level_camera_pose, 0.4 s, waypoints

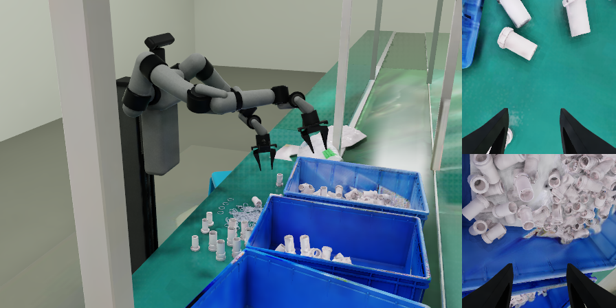R 312 577 1639, 29 92 -26, 96 -28 7, 43. L 142 731 1845, 11 95 -29, -99 11 -1, 42. Camera 848, 0 34 94, 100 0 0
R578644660529592474596472507043 L535683711511595471401511499042

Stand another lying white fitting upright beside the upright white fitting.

R578644660529592474596472507044 L525693697514570430401504484044
